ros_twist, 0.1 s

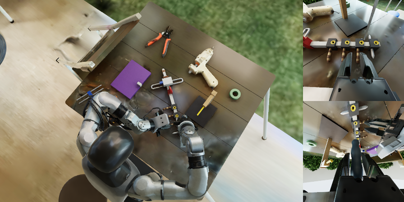R 328 -95 152, 44 37 -82, -63 78 1, 27. L 303 -52 31, 66 -52 -55, -62 -78 -1, 18. Camera 51 -151 1237, 23 19 -96, 61 -79 -1

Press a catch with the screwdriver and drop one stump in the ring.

right_twist: {linear: {x: 0.000, y: 0.000, z: 0.000}, angular: {x: 0.00, y: 0.00, z: 0.00}}
right_gripper: {position: 0.000}
left_twist: {linear: {x: 0.000, y: 0.000, z: 0.000}, angular: {x: 0.00, y: 0.00, z: 0.00}}
left_gripper: {position: 0.018}
